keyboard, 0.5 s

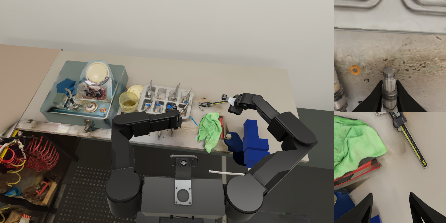R 369 1027 655, -14 93 33, 43 -25 87, 49. L 23 1147 586, 1 100 1, 99 -1 -14, 18. Camera 1175, -1 85 52, 100 1 0

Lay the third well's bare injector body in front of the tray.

L> d1 r5 w4 i1 x15
